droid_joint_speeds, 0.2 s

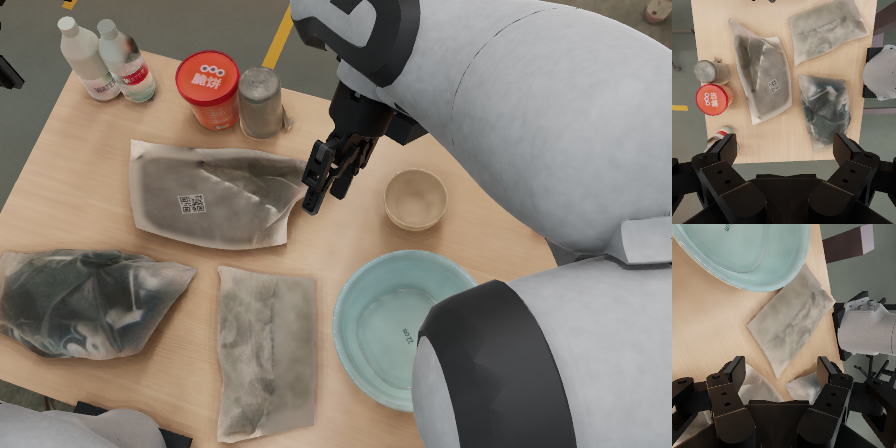R joints 27 23 0 -107 26 96 82, 394 72 184, -63 17 -76, -71 29 65, 64. L joints 2 -39 5 -128 3 90 51, 336 301 483, 2 -1 -100, -100 0 -2, 85. Camera 100 -33 872, 35 11 -93, 30 -96 0

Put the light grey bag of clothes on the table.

[0.00, 0.02, 0.01, 0.01, 0.00, 0.01, -0.01, 0.25, 0.00, 0.00, 0.00, 0.00, 0.00, 0.00, 0.00, 0.00]
